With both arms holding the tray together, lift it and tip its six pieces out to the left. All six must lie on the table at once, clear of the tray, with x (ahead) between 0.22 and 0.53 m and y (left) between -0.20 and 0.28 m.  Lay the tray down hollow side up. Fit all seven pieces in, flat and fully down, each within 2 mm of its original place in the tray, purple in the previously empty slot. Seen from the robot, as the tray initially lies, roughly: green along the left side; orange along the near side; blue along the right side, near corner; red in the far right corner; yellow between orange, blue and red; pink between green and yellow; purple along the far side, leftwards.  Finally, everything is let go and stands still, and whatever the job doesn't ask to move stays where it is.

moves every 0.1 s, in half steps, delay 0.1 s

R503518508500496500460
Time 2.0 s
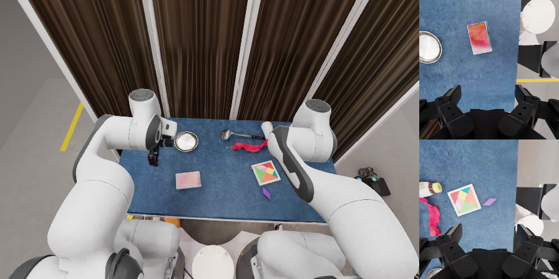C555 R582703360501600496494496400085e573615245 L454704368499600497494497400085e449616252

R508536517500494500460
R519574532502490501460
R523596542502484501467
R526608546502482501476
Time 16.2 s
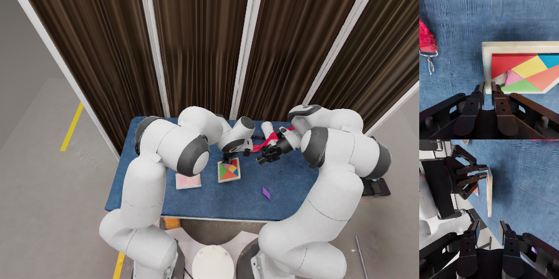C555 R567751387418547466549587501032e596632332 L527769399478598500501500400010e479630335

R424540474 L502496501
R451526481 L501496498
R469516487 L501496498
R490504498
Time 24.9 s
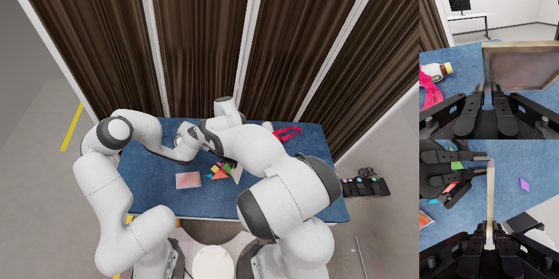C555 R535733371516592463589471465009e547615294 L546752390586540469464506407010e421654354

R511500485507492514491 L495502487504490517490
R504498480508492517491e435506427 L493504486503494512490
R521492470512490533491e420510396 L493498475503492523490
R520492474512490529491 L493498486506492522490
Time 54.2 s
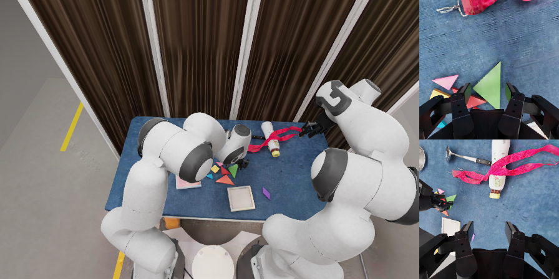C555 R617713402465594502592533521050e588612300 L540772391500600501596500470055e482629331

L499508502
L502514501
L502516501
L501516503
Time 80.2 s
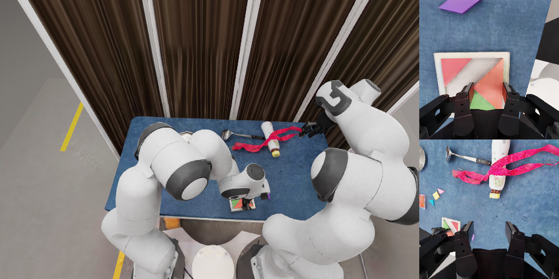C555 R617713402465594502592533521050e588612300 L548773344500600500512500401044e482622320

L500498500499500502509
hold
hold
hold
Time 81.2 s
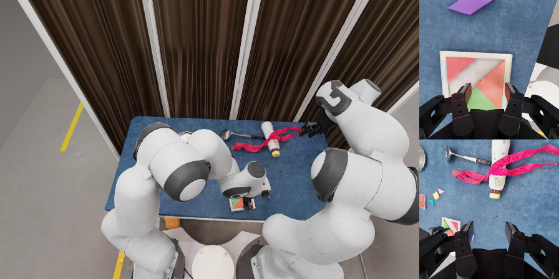C555 R617713402465594502592533521050e588612300 L549772345500600500518500402054e481621319

L505498528500438500460
L506500527501436503460
L506502522501444503467
L506502522502452501476
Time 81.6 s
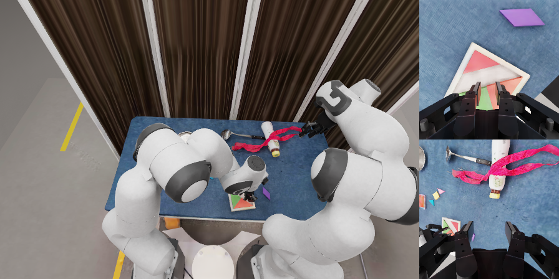C555 R617713402465594502592533521050e588612300 L549770351500600500564500423020e481621318

L505506515500468500485
L502510510500484500494
L503516503500492500500
L501520503
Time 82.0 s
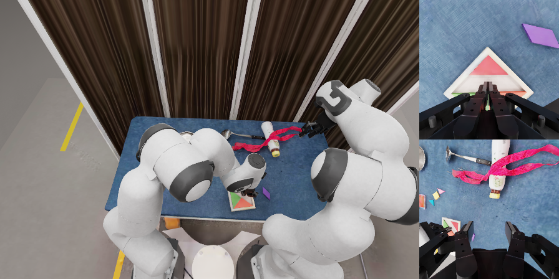C555 R617713402465594502592533521050e588612300 L550771354500600500579500438001e483622319

L502516501
L501510503
L498502499
L494500493
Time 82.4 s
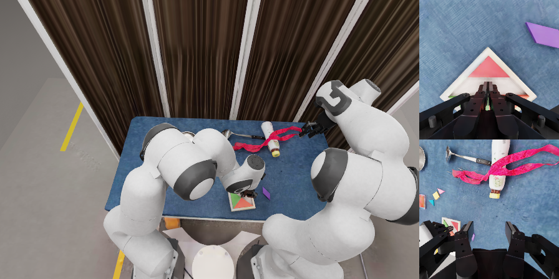C555 R617713402465594502592533521050e588612300 L550774354500600499579499439001e485624320

L493500491
L492498492
L497498497
hold
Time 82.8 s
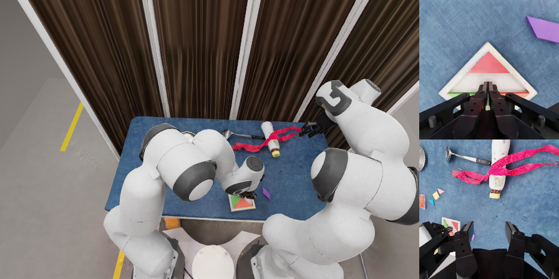C555 R617713402465594502592533521050e588612300 L549774352500600499579499439001e485623320

L506498507
L511498515
L512500518
L507502514
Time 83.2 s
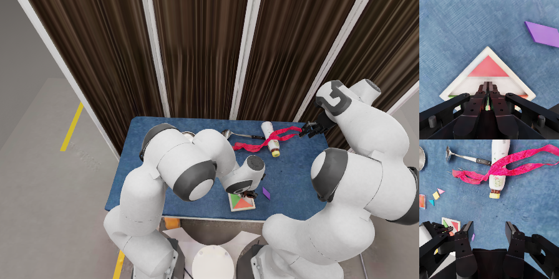C555 R617713402465594502592533521050e588612300 L550774354501600500579499439001e485624320

L503502508
L502500505
hold
hold
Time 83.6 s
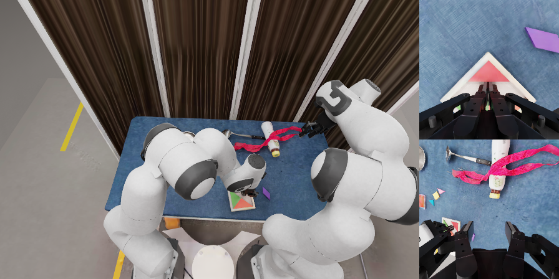C555 R617713402465594502592533521050e588612300 L551774355500600500579499439001e485624321

L497500497
L492500492
L492482492
L497462497
L499468497
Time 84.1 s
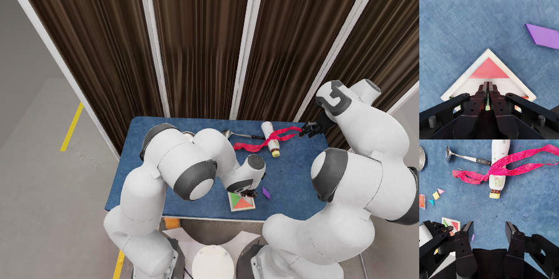C555 R617713402465594502592533521050e588612300 L550772354500600500579500439001e485623320

L497490497
L499506497
hold
hold
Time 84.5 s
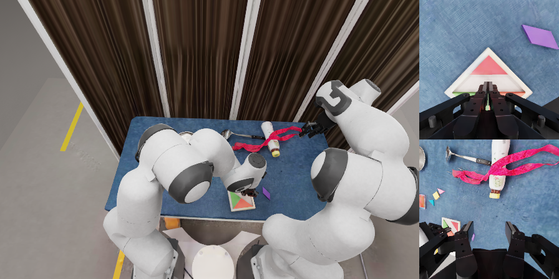C555 R617713402465594502592533521050e588612300 L550770354500600500579500439001e483621318

hold
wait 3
L495482502500504500499
L491464505500508500499
L465462522500532500527
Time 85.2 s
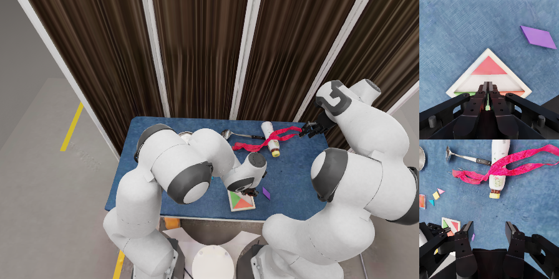C555 R617713402465594502592533521050e588612300 L550767354500600500578500437001e481621317

L442476534500554500527
L428496546498560499524
L434500543498564499516
L437500541500564500507
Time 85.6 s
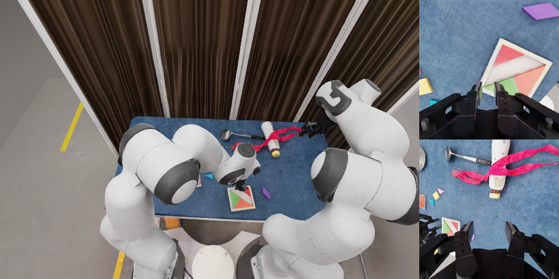C555 R617713402465594502592533521050e588612300 L539763361500600500552500415021e474617315

L434498542501562498500
L434498543501564498500
L434500542500564500500
L436502542500562500500
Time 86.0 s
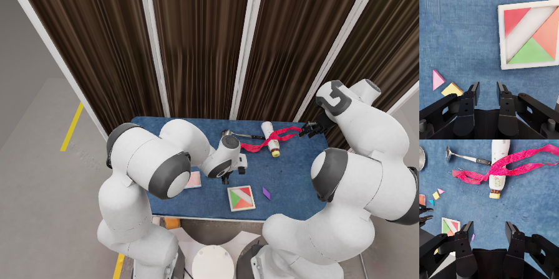C555 R617713402465594502592533521050e588612300 L525763370500600500505500400028e468616316

L434504543501562498500
L443518537501552498500
L458532528500542500500
L486540513500522500500
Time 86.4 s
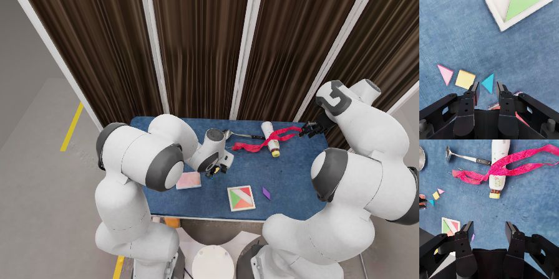C555 R617713402465594502592533521050e588612300 L510765379500600500457500410028e464616319

L496536509
L501518503
L503506503
L502498505
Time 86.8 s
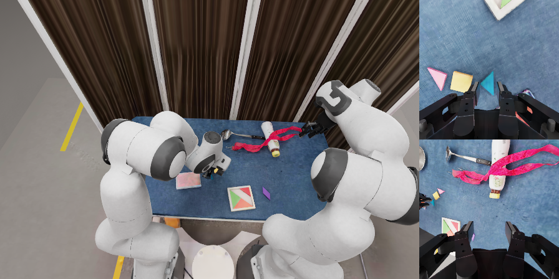C555 R617713402465594502592533521050e588612300 L509771380500600500452500412028e464619325

hold
hold
hold
L499508502
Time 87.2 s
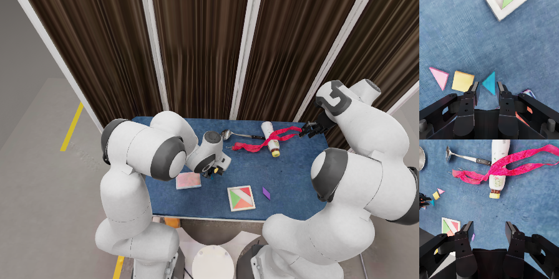C555 R617713402465594502592533521050e588612300 L509770380500600500452500412028e464619325

L501514503500498500500
L503518503
L503518503
L502514501
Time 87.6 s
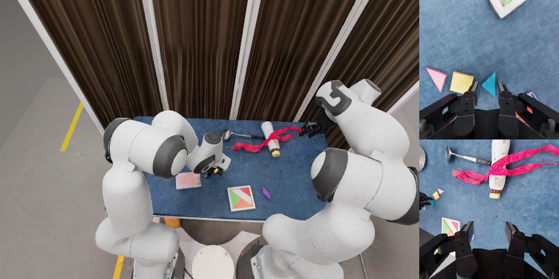C555 R617713402465594502592533521050e588612300 L509773380500600500453500412028e464620327

L502512501
L502506501
hold
hold
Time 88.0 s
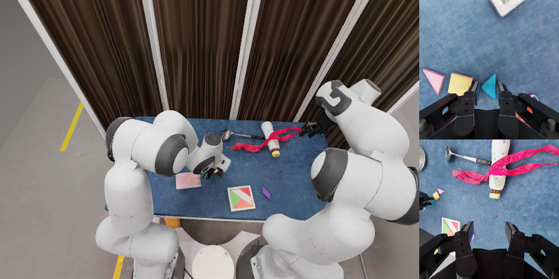C555 R617713402465594502592533521050e588612300 L509775380500600500453500412028e465621329

hold
L502500501500500500472
L500500500500500500472
L500500500500500500475
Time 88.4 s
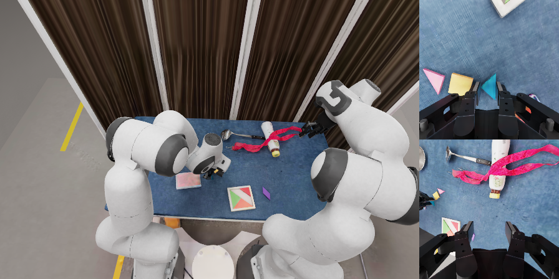C555 R617713402465594502592533521050e588612300 L509775380500600500453500412023e465621329

L500500500500500500479
L500500500500500500479
L500500500500500500479
L501478498
L501456498500498500490
L520438483500470500490
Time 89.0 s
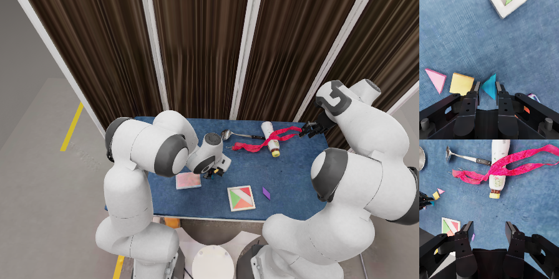C555 R617713402465594502592533521050e588612300 L509774380500600500453500412021e465621328

L538440466498446499490
L560468452498434499490
L562488452500426500490
L558502455500424500490
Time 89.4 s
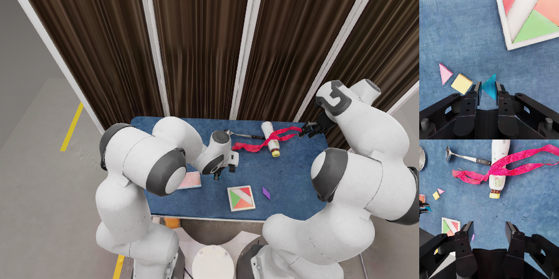C555 R617713402465594502592533521050e588612300 L518763374500600500494500400021e466615316

L559500458500426500490
L558500460500426500490
L561500459499426502490
L562500457499426502490
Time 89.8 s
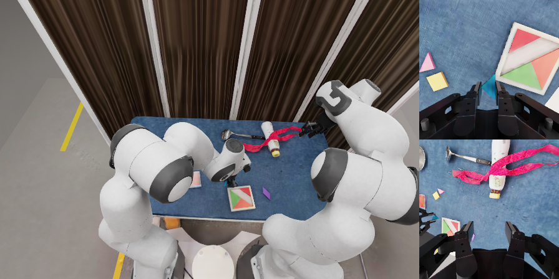C555 R617713402465594502592533521050e588612300 L531763364500600500550500413021e471616314

L561498459500426500490
L559500458500426500490
L558502455500424500490
L562502457500426500490
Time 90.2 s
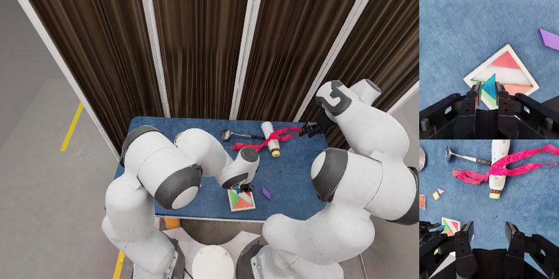C555 R617713402465594502592533521050e588612300 L542763356500600500586500449021e476617313

L559502458500426500490
L549520467499438502490
L540534473499452502490
L521542487500476500490
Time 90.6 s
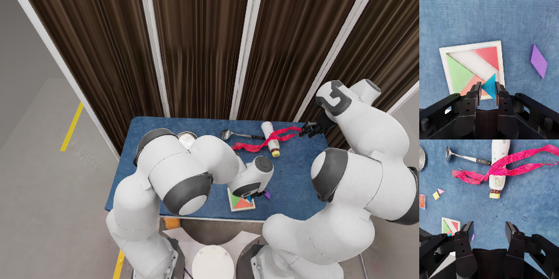C555 R617713402465594502592533521050e588612300 L555766346500600500600500505021e483619312

L507534499
L498516506
L501502503
L503496499
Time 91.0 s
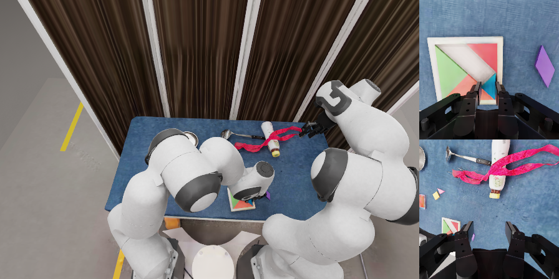C555 R617713402465594502592533521050e588612300 L557772346500600500599500511021e488623314

hold
hold
hold
hold
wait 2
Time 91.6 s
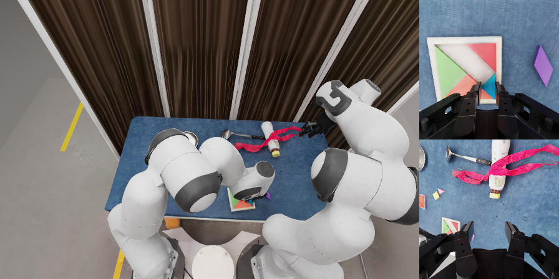C555 R617713402465594502592533521050e588612300 L557771346500600500599500511021e488623314

hold
L502502501500498500490
L502504501
L502504501
L502506501
L502508501
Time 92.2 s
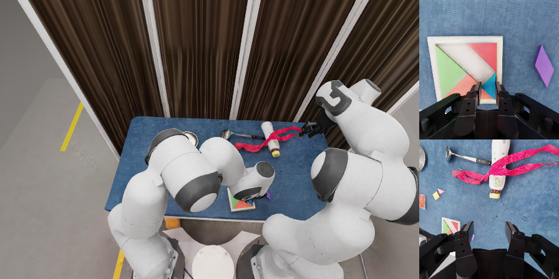C555 R617713402465594502592533521050e588612300 L557772346500600500599500512021e488623314

L502510501
L504508502
L504504500
L506500501
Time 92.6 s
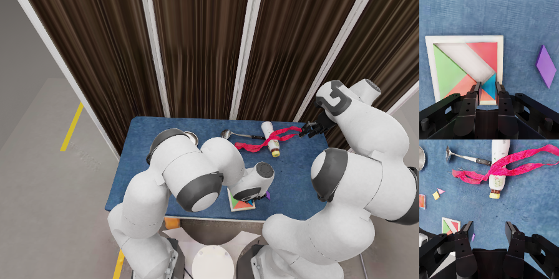C555 R617713402465594502592533521050e588612300 L557773345500600500599500512021e489623315

L507502499
L504502500
hold
hold
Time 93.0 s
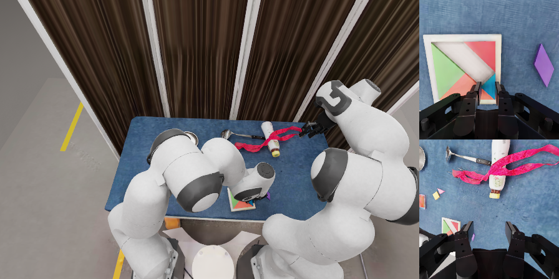C555 R617713402465594502592533521050e588612300 L558773345500600500599500512021e489624314

hold
L501500503500498500514
L501498503500498500509
L502498501500500500509
hold
